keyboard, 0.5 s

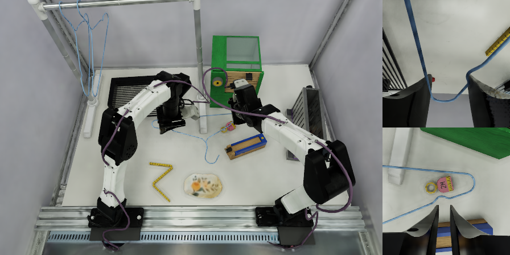R 143 842 535, -17 73 66, 97 0 25, 13. L -153 866 509, -10 99 -5, 21 -3 -98, 51. Camera 980, -4 87 50, 100 4 0

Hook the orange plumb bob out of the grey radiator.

R> a1 r1 x1 L> a2 w1 x40
